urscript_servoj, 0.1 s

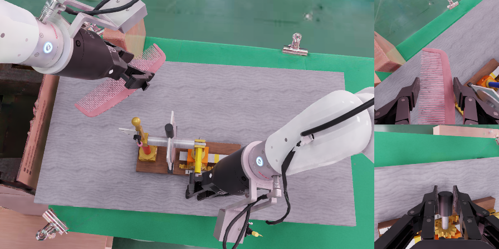R joints -46 75 37 79 -25 -42 -70, 359 -3 207, -8 41 -91, 0 91 41, 21. L joints 42 -59 -73 -69 67 63 -83, 561 120 370, 37 -33 -87, -65 -76 1, 52. Camera 232 3 990, 34 3 -94, 8 -100 0
servoj([-0.8086, 1.3160, 0.6496, 1.3740, -0.4347, -0.7300, -1.2225]) # right
rq_move(198) # right
servoj([0.7317, -1.0328, -1.2715, -1.1999, 1.1607, 1.1062, -1.4422]) # left
rq_move(117) # left

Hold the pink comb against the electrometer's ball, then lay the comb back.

rq_move(227) # right
servoj([0.7837, -1.0081, -1.2373, -1.2268, 1.2128, 1.0273, -1.4969]) # left
rq_move(226) # left
